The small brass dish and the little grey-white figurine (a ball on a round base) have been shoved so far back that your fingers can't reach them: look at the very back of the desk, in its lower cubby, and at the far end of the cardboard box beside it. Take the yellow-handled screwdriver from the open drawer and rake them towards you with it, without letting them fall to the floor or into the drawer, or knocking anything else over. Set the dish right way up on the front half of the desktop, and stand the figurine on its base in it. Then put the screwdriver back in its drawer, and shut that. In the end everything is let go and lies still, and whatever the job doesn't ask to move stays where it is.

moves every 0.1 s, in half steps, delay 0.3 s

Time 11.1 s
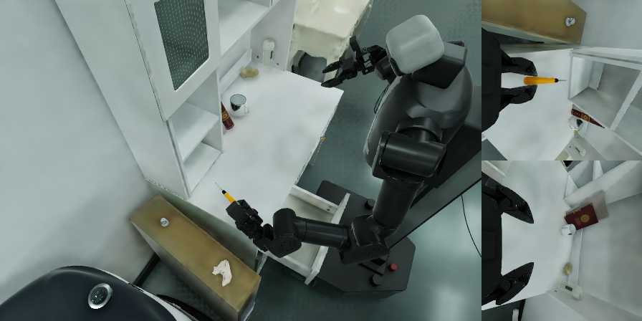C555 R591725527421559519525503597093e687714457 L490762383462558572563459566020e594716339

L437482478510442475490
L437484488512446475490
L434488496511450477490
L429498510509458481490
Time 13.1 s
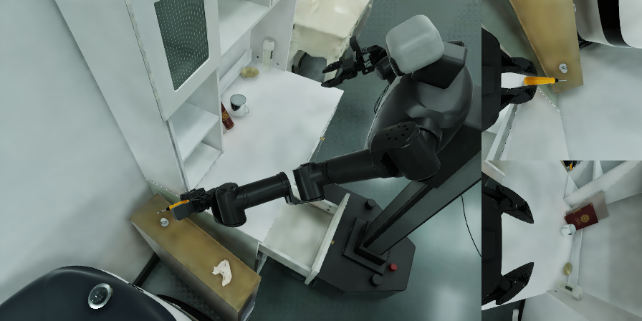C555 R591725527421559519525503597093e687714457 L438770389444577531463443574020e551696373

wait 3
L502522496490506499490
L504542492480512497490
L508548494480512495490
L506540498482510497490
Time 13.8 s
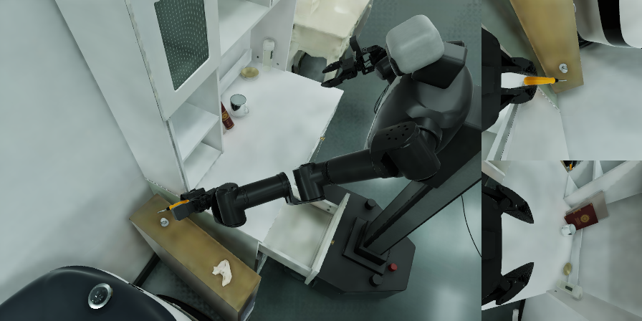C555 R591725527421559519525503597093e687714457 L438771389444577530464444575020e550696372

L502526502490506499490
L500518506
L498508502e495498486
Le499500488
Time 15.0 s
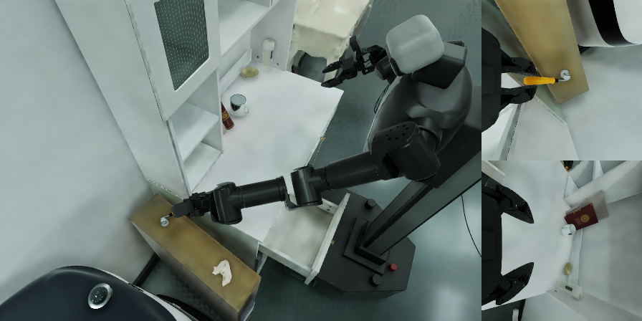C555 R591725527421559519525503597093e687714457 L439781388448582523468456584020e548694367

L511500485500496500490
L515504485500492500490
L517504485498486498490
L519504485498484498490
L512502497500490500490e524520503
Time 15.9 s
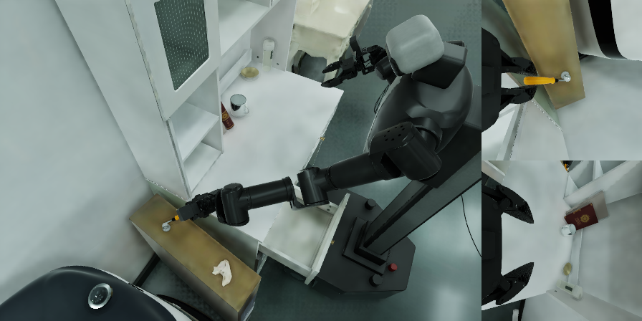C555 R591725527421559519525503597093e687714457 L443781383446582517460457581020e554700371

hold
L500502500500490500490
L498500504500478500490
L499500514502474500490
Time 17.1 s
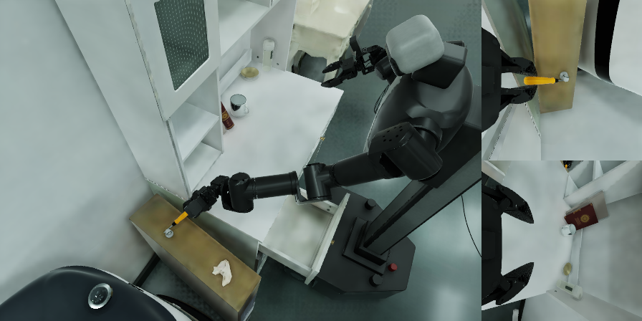C555 R591725527421559519525503597093e687714457 L442780383443582497434456561020e560703377

L524504495500484500490
L527504488500486500490
L527502486500488500490
L529502486498492500490
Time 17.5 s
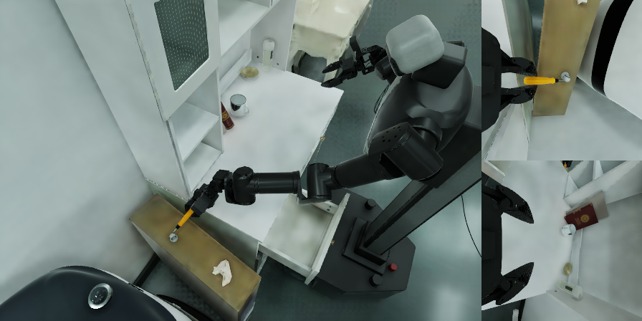C555 R591725527421559519525503597093e687714457 L445781382445582487424457549020e563705377

L529500488
L529500488500496500490
L529500486
L516502493e515512479
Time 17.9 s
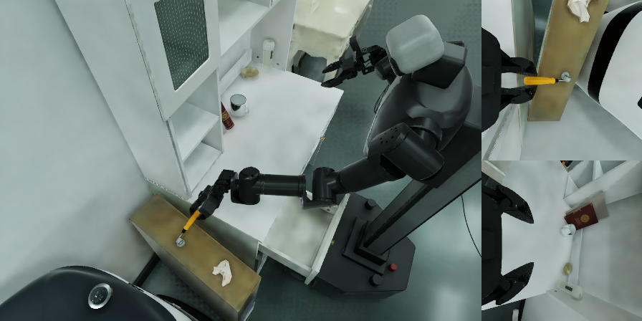C555 R591725527421559519525503597093e687714457 L450781378446582482420457543020e568708375

L506502498e503506484
hold
hold
hold
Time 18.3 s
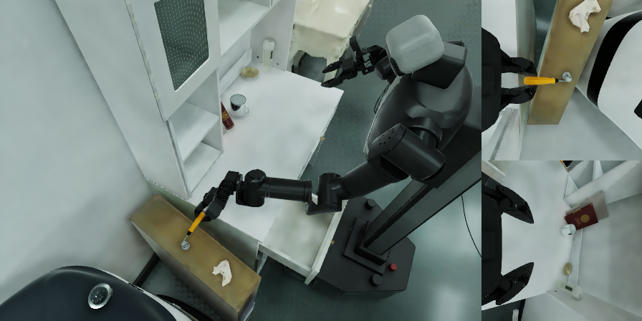C555 R591725527421559519525503597093e687714457 L454781376446582481420457541020e572711371

hold
L494474506
L487450515
L494414526500504504490
L510392531498508504490e518512475
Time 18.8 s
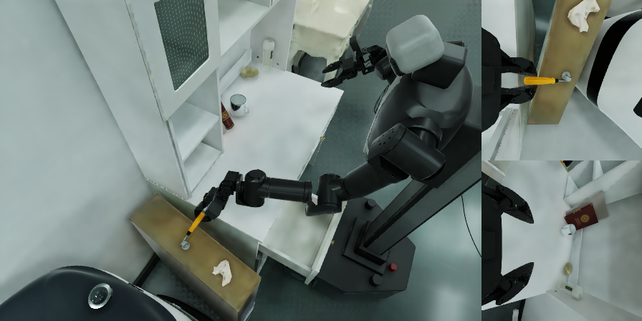C555 R591725527421559519525503597093e687714457 L455780376447583481419458542020e572711371

L546406543491524510490e547528447
L571422548483538515490
L594454564481544513490
L592460570481544513490
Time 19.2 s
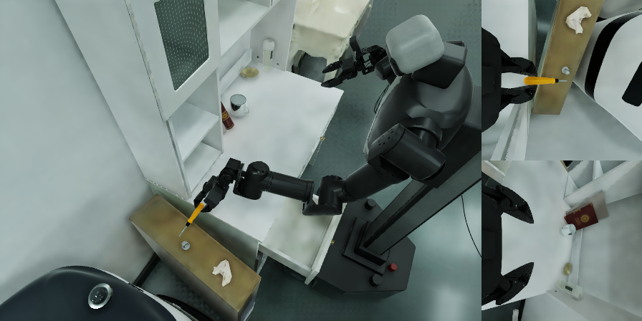C555 R591725527421559519525503597093e687714457 L456763381445582482422457545020e575713368

L589482579481542511490e550510431
L587496587483540511490e534502434
L589510595483542511490
L588512599483542511490
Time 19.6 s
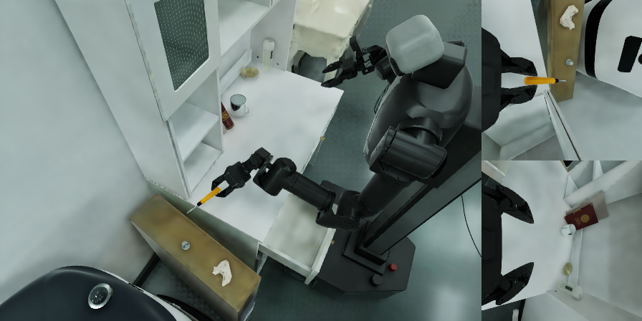C555 R591725527421559519525503597093e687714457 L474753394433574490444458571020e589718357

L588514599483540511490
L586514601485540509490e505498478
L588516601485540509490e493496482
L584512597483538511490
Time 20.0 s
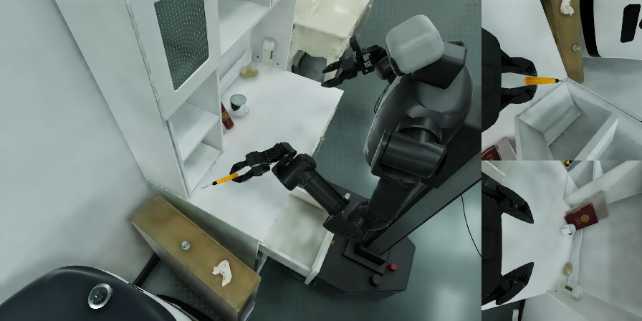C555 R591725527421559519525503597093e687714457 L493754415425566503474466590020e596718348

L586512601483540511490
L584514601485540511490
L584514599485540511490
L586514599483538509490
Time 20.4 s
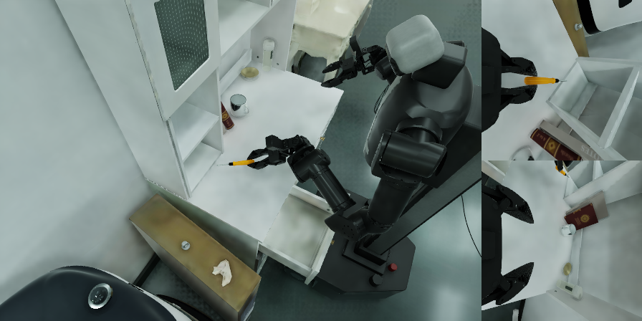C555 R591725527421559519525503597093e687714457 L510757435423562517502476597020e596718346

L586512601483538509490
L586510603485540511490e478500539
L576516597487536511490e476500541
L569522590487534509490
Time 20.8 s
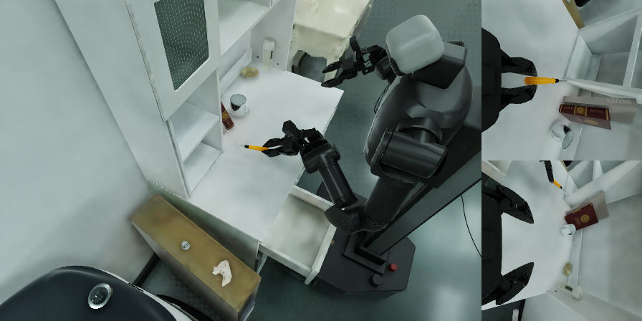C555 R591725527421559519525503597093e687714457 L528760454425559531530489595020e595718351

L538546562492522506490
L506566536496510504490
L493566512
L496548506
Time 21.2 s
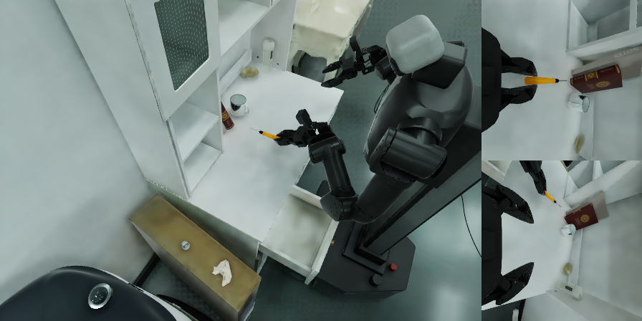C555 R591725527421559519525503597093e687714457 L540764470430557542550498587020e592718358

L498522506e487498509
L498506504e486498505
L496496504
hold
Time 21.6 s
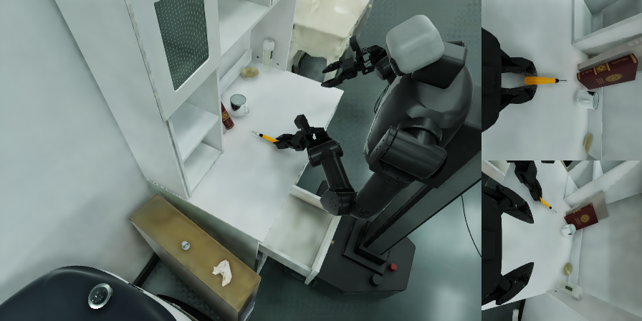C555 R591725527421559519525503597093e687714457 L540775473430558543552500585020e592718362

hold
L496500500500500500514
hold
hold
L500500500500500500495
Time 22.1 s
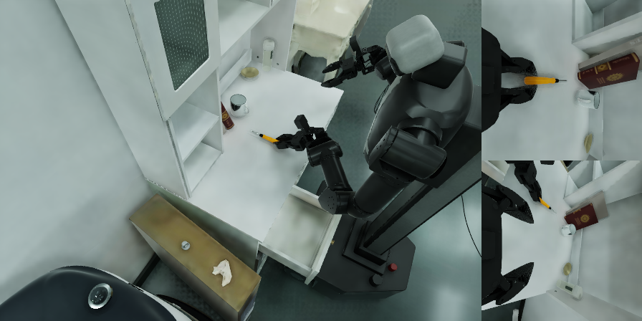C555 R591725527421559519525503597093e687714457 L540776473430557543552500585020e590718362

L500500500500500500491
L500500500500500500492
hold
hold
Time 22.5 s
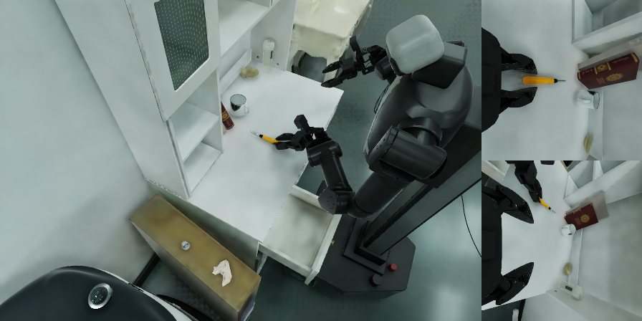C555 R591725527421559519525503597093e687714457 L540775473430557543552500585028e590718362

hold
hold
L504484498500500500515
L508468496500500500515
L507444482500498500511
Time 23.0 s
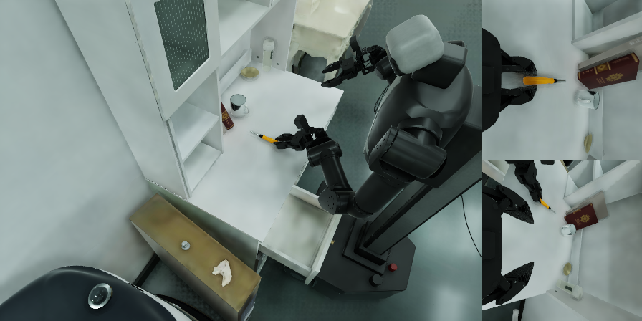C555 R591725527421559519525503597093e687714457 L540775473430557543552500585023e590718362

L504430466
R481512479e510496497 L476452436502492498500e479494443
R461522456e509496484 L449482411502488498500e480492429
R442536428498498500489 L434500394498486500500
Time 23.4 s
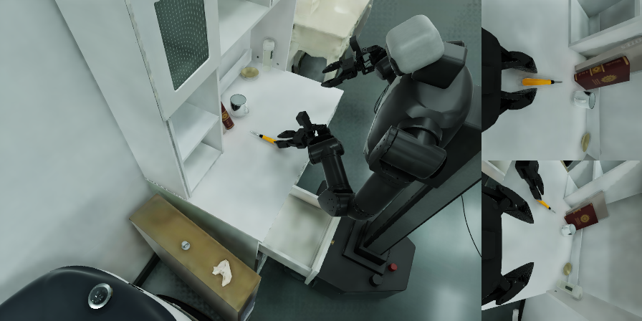C555 R591725527421559519525503597093e687714456 L541766470430558542551501586037e589718357

R429542414498498500489 L434500396498486498500
R425542407498496500484 L434500396500486498505
R425542407498496500489e495500476 L434500394500484498505e510484432
R425544409498498500487e495500484 L436502392498484498506e516484437
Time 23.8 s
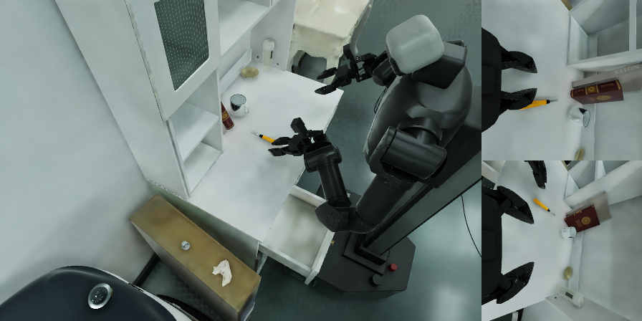C555 R582730518422559521527502596089e687714453 L531764453428559536544500590037e586716345

R427544408498496500491 L436504392498484498500
R425544407496496502488 L432502392498486500500
R425542409498498502491 L434500394500486498500
R427548414500502502488e486504499 L434500394498484498500e509476450
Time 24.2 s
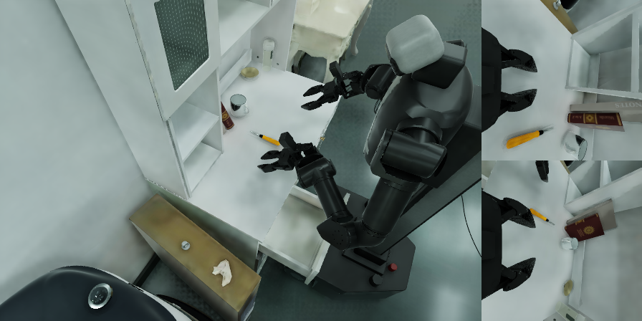C555 R566740499422559520526502596071e684714446 L515764429425560527533499594043e586712330

R429552416502506504491e488504503 L432500394498484500500e513478457
R440566428505518510489 L436502392500486498505
R448578435509528517492 L434502390498484498505
R468586438507528512492e488504503 L432502388496484500505e504478468
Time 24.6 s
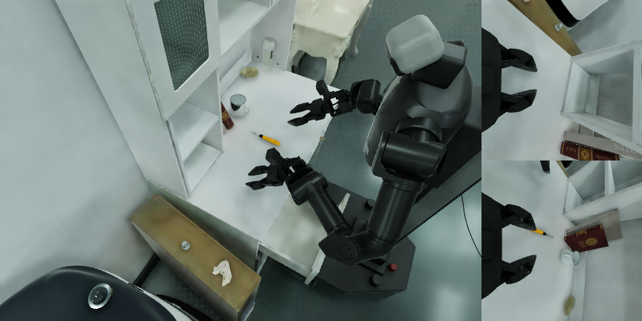C555 R551749483421556524530502595058e680715443 L502764408423561519523499597043e586706320

R473574448505522510495e471510518 L432502392498486500500e508482472
R481538475504510506500 L434504388498484498500
R495516488 L434502388498484498500
Re498506536 L434502392498484498500
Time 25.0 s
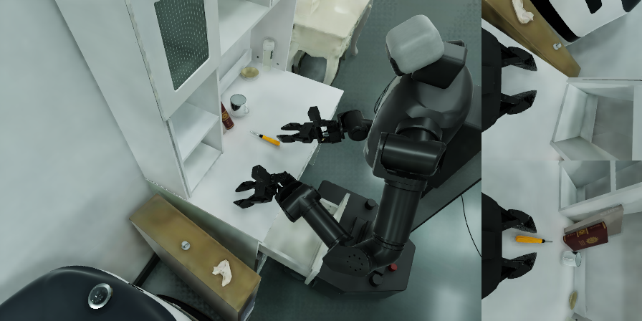C555 R542762474422544545550501587048e679715443 L488765387423562511513499599049e585701312

Re497506548 L432504390498484498500
R496496500 L429514406498488498500e488500505
R496498496 L429526418496488498500e483510519
Re496504542 L425548449500490500500
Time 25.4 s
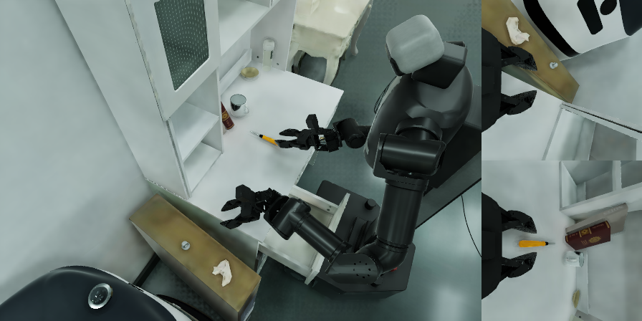C555 R541764473423544545551501586048e677716447 L475765366423564503503499600049e583698309

Re495504556 L417564473
L432572492
L440564496
Re494502536 L468538502
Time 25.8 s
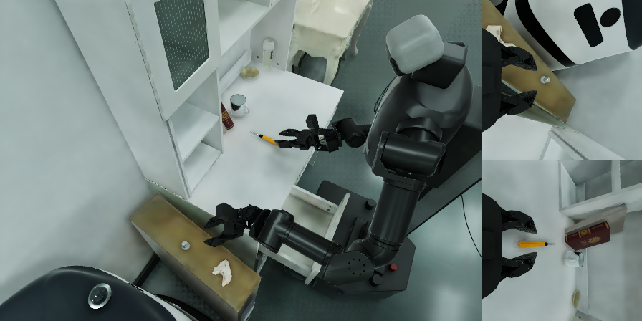C555 R541764473422544545550500586048e676717452 L458774354423564498498500600049e578700315

Re494502536 L492512502
L500502504
hold
hold
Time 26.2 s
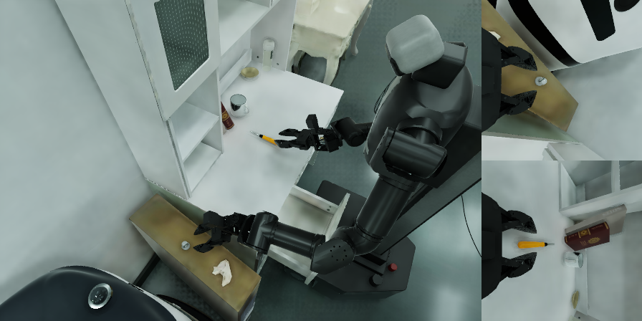C555 R541764472422544545550501586048e676717456 L451782353423564498497500600049e571702323

L502502504
hold
hold
hold
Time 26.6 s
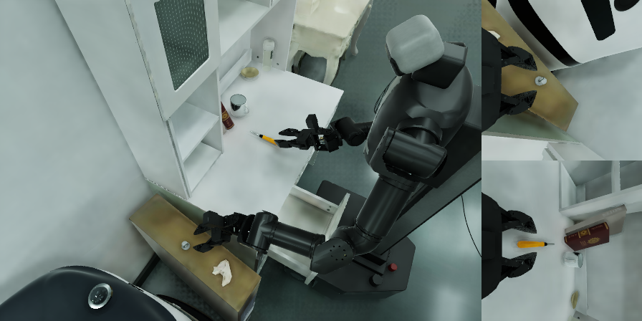C555 R541764472422544545550501586048e676717457 L451782353423564498497500600049e571703323

hold
R496526506
R491550510
R493558510
R491550512e471504522
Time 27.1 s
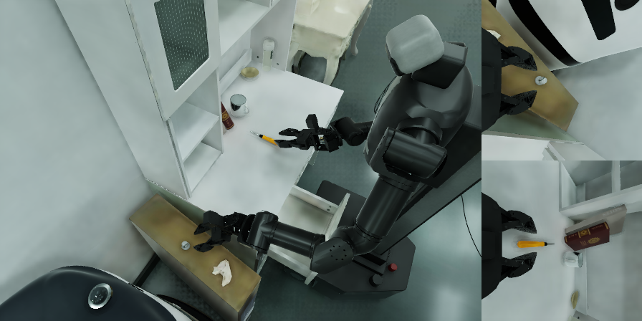C555 R541766473422543545550501586048e674717458 L451782354423564498497500600049e571703323

R494528508500502498460e479502523
R498508504502500498460
R498498496500500500463
R500500498500500500481
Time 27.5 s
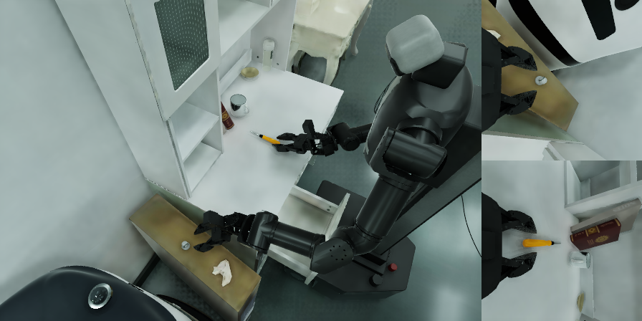C555 R540776475423544546551500586038e671718460 L451782354423564498497500600049e571703323

R500500498500500500481
R498500498500500500481
hold
hold
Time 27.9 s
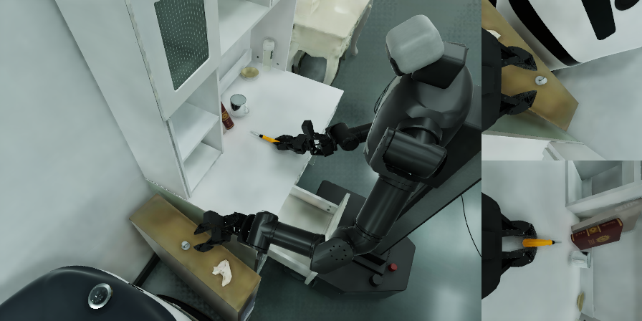C555 R539776475423544546551500586021e671718461 L451782354423564498497500600049e571703323

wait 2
R506468504
R510436509
R518418533490510505490
R527420552478520505490e533492522
R536432570468530504490e527492516
R535436578461534508490
R535444584459536508490
